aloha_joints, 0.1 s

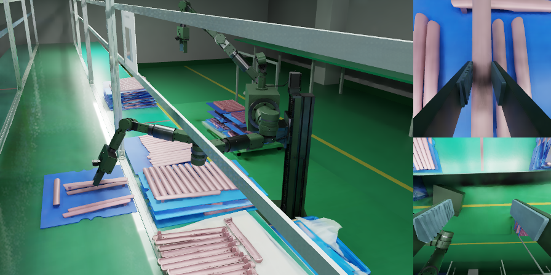R joints 46 80 -83 -3 163 131 -33, 555 -505 485, 0 0 -100, 35 -94 0, 86. L joints -5 53 -4 -51 -71 73 -37, 847 610 63, 47 18 -87, 36 -93 0, 25. Torso joints 479. Base. Camera 316 2123 825, 3 -94 -34, -100 -3 0
[-0.079, 0.930, -0.064, -0.890, -1.241, 1.270, -0.644, 0.29, 0.796, 1.393, -1.440, -0.057, 2.849, 2.295, -0.583, 1.00, 0.479, 0.000, 0.000, 0.000]

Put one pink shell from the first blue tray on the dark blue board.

[-0.061, 0.924, -0.063, -0.897, -1.236, 1.253, -0.650, 0.11, 0.796, 1.393, -1.440, -0.057, 2.849, 2.295, -0.583, 1.00, 0.479, 0.000, 0.000, 0.000]
